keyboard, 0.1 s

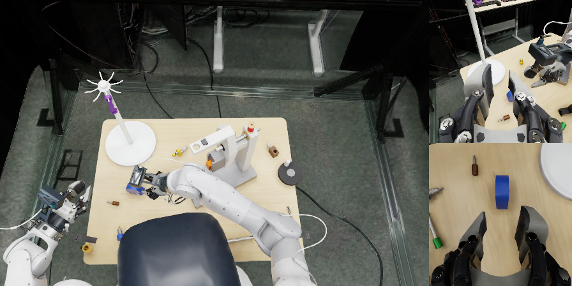R -222 1155 395, -70 69 16, 22 -1 98, 41. L -368 973 333, 49 6 87, 87 4 -49, 20. Camera 1255, 2 90 44, 100 -2 0

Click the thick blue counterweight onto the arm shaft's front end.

R> a1 f1 L> a2 f1 s1
